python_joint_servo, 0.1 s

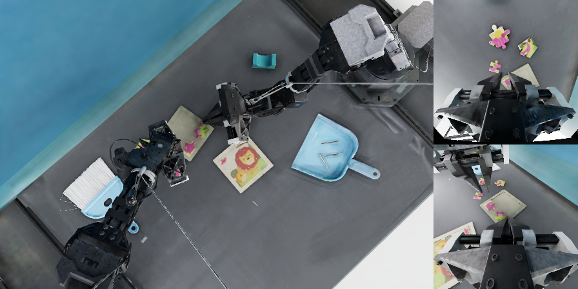R joints -20 26 44 14 -38 -5, 189 -42 16, 43 73 -52, 86 -50 1, 0. L joints 25 23 13 -1 53 -134, 176 83 32, 0 -3 -100, 94 -35 1, 15. Camera -37 123 1396, 12 -10 -99, -67 -74 0
right.servo_j([-0.341, 0.459, 0.764, 0.246, -0.672, -0.092])
right.gripper.move(0.000)
left.servo_j([0.442, 0.396, 0.225, -0.014, 0.919, -2.330])
left.gripper.move(0.015)

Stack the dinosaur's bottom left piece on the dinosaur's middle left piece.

right.servo_j([-0.341, 0.458, 0.760, 0.249, -0.650, -0.094])
left.servo_j([0.411, 0.459, 0.106, -0.015, 0.967, -2.519])
